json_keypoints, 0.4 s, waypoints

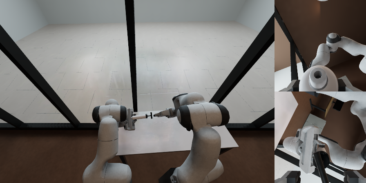R 432 -84 290, -11 99 -3, -43 -2 90, 53. L 418 96 286, -20 -65 73, -94 -9 -33, 34. Camera -88 78 1153, 69 -1 -72, -4 -100 -2
{"right": {"points": [444.9, -203.3, 293.8, 447.8, -83.5, 256.7, 416.0, -84.7, 322.8]}, "left": {"points": [441.4, 174.2, 198.2, 392.3, 93.8, 277.4, 443.5, 98.7, 295.3]}}

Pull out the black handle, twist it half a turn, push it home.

{"right": {"points": [454.8, -216.1, 325.6, 452.4, -102.8, 271.0, 412.0, -98.2, 334.8]}, "left": {"points": [465.4, 172.6, 198.4, 397.8, 91.7, 260.3, 435.4, 95.8, 288.7]}}
